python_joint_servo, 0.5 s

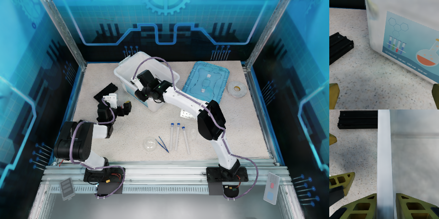R joints 48 126 113 -33 0 -2, 397 139 162, 46 51 -72, 76 -65 2, 14. L joints -4 88 21 45 7 -6, 380 260 90, 90 -18 -39, -13 -98 13, 93. Camera -165 2 959, 50 0 -87, 0 -100 0
right.servo_j([0.842, 2.206, 1.966, -0.568, 0.008, -0.028])
right.gripper.move(0.014)
left.servo_j([-0.063, 1.544, 0.359, 0.785, 0.121, -0.100])
left.gripper.move(0.093)

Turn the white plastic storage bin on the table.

right.servo_j([0.841, 2.200, 1.966, -0.570, -0.009, -0.014])
right.gripper.move(0.000)
